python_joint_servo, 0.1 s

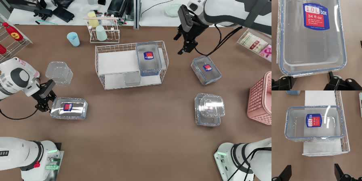R joints 28 2 -4 -112 26 118 -84, 503 -199 325, -5 40 -91, 99 13 0, 88. L joints 0 4 8 -158 -21 133 117, 262 518 33, -39 -32 -86, -92 7 39, 64. Camera 1 4 909, 40 1 -91, 1 -100 0
right.servo_j([0.496, 0.027, -0.074, -1.951, 0.459, 2.058, -1.469])
right.gripper.move(0.088)
left.servo_j([-0.007, 0.067, 0.146, -2.753, -0.363, 2.323, 2.048])
left.gripper.move(0.064)

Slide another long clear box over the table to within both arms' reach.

left.servo_j([-0.075, 0.051, 0.073, -2.781, -0.458, 2.356, 1.990])
